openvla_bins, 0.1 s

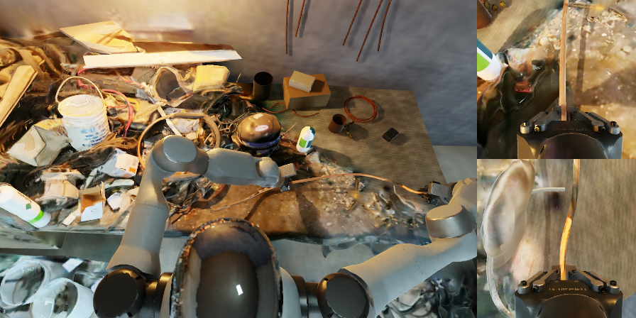R 774 144 1243, 3 9 100, 24 -97 8, 10. L 230 106 1253, 48 20 86, 17 93 -31, 12. Camera 1166, 0 -49 -87

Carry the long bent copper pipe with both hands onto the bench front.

128 129 129 127 127 129 77 128 129 129 128 128 129 76
